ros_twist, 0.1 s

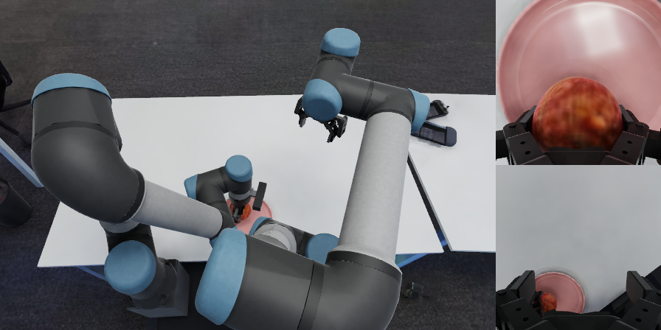R 331 -258 362, 1 -3 -100, -66 -75 1, 85. L 236 -32 48, 0 0 -100, -95 30 0, 67. Camera -193 -31 999, 55 -3 -84, -5 -100 1

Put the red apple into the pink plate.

right_twist: {linear: {x: 0.000, y: 0.000, z: 0.000}, angular: {x: 0.00, y: 0.00, z: 0.00}}
right_gripper: {position: 0.085}
left_twist: {linear: {x: 0.001, y: -0.003, z: 0.004}, angular: {x: 0.00, y: 0.00, z: 0.00}}
left_gripper: {position: 0.027}
